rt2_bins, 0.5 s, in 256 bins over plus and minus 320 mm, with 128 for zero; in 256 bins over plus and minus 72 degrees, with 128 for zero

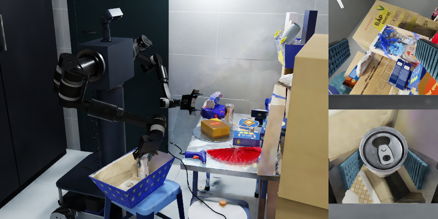R 322 -275 -2, -40 40 -83, 71 70 0, 53. L 495 160 179, 67 -67 32, 0 -43 -90, 84. Camera 942 -1678 822, -32 88 -34, 94 34 0

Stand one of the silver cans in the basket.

0 128 128 127 128 128 128 38 128 128 128 128 128 128 0
